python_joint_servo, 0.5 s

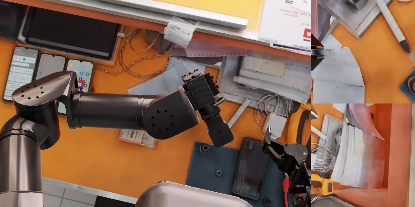R joints 27 -12 -11 -160 -30 80 -8, 355 -224 184, 79 13 -60, 15 -99 -1, 107. L joints -48 25 -82 -107 -60 30 -91, 424 12 100, 35 5 -93, -61 77 -19, 9. Camera 151 53 1072, 20 5 -98, 24 -97 0
right.servo_j([0.478, -0.213, -0.190, -2.801, -0.518, 1.389, -0.147])
right.gripper.move(0.107)
left.servo_j([-0.835, 0.445, -1.426, -1.875, -1.047, 0.519, -1.580])
left.gripper.move(0.009)

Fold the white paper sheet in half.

left.servo_j([-0.563, 0.890, -1.408, -2.332, -1.183, 0.680, -1.118])
left.gripper.move(0.000)
